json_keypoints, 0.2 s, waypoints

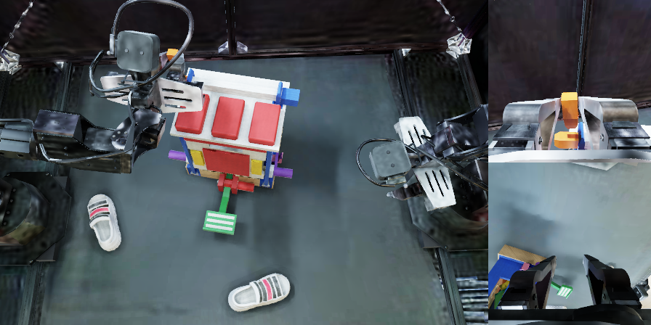R -2 -276 190, 0 33 -94, -98 -18 -6, 35. L 185 97 313, 94 -20 -28, -20 -98 4, 16. Camera -231 -17 837, 39 0 -92, -3 -100 -1
{"right": {"points": [-1.5, -316.0, 303.3, 25.5, -270.9, 191.9, -28.9, -280.9, 188.5]}, "left": {"points": [72.1, 121.6, 346.8, 181.0, 79.3, 313.9, 188.3, 114.6, 312.6]}}

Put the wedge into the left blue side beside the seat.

{"right": {"points": [-0.5, -313.8, 297.5, 26.5, -270.9, 185.1, -28.6, -281.7, 181.8]}, "left": {"points": [78.1, 118.1, 332.3, 189.8, 84.0, 303.0, 193.8, 103.6, 302.1]}}
